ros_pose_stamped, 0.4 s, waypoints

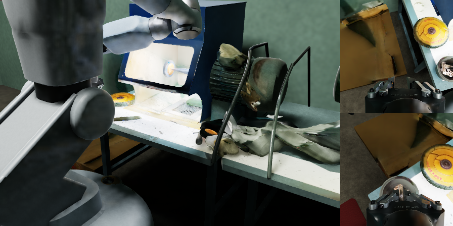R 306 248 52, 28 40 -87, 82 -57 1, 10. L 302 427 153, 36 -9 -93, -26 -97 0, 28. Camera -551 -756 516, 76 54 -38, 58 -82 0
right_pose: {position: {x: 0.3061, y: 0.2484, z: 0.0525}, orientation: {x: -0.856, y: -0.450, z: -0.224, w: 0.115}}
right_gripper: {position: 0.0102}
left_pose: {position: {x: 0.3020, y: 0.4269, z: 0.1533}, orientation: {x: 0.973, y: -0.127, z: 0.189, w: 0.023}}
left_gripper: {position: 0.0282}

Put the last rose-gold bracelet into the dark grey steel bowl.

right_pose: {position: {x: 0.3052, y: 0.2452, z: 0.0441}, orientation: {x: -0.859, y: -0.449, z: -0.218, w: 0.113}}
right_gripper: {position: 0.0284}
left_pose: {position: {x: 0.3019, y: 0.4270, z: 0.1533}, orientation: {x: 0.974, y: -0.127, z: 0.189, w: 0.023}}
left_gripper: {position: 0.0280}
